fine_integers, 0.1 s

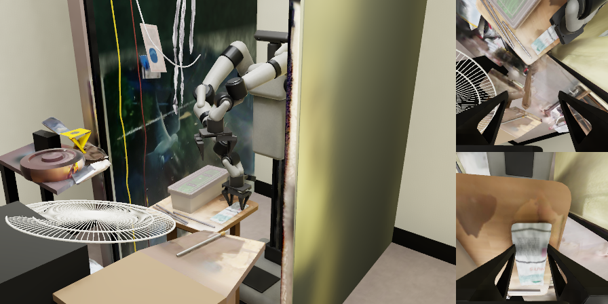R 362 115 14, -1 0 -100, -9 100 0, 55. L 533 164 285, -1 0 -100, -83 55 0, 89. Camera 1645 1198 853, -71 -62 -34, -66 75 0
36206,11471,1426,1420,-31323,66,5484,53348,16429,28545,14825,-27601,8,8907

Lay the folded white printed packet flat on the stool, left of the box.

36186,11501,1420,1458,-31322,59,1360,53329,16416,28527,14818,-27598,5,8794
